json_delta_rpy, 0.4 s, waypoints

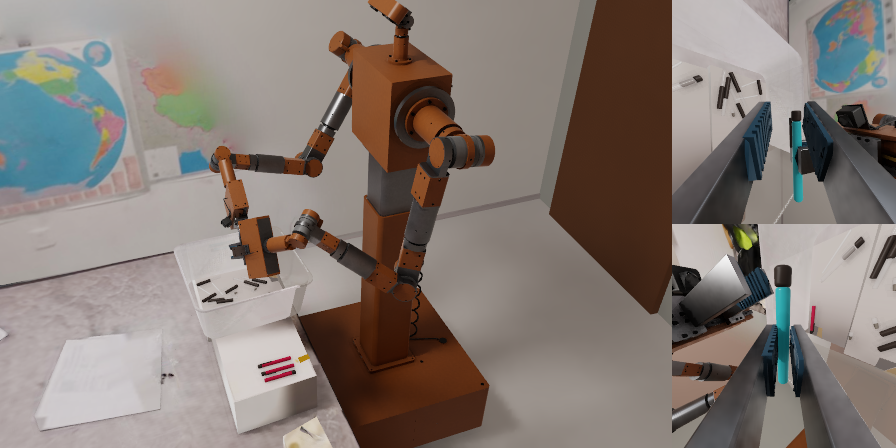R 466 22 323, -1 82 -57, 1 -57 -82, 9. L 504 68 331, 42 -74 -52, -1 -58 82, 24. Base. Camera 730 1518 1408, -28 -78 -56, -94 34 0

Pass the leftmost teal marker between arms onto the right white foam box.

{"right": {"position": {"x": 13.9, "y": -118.2, "z": -3.5}, "rotation": {"roll": -4.9, "pitch": 0.3, "yaw": -0.8}, "grip": 0.00}, "left": {"position": {"x": -26.1, "y": 23.9, "z": 5.3}, "rotation": {"roll": 13.8, "pitch": -1.0, "yaw": -19.3}, "grip": 0.99}, "base": {"forward": 0.0, "left": 0.0, "turn_left": 0.1}}
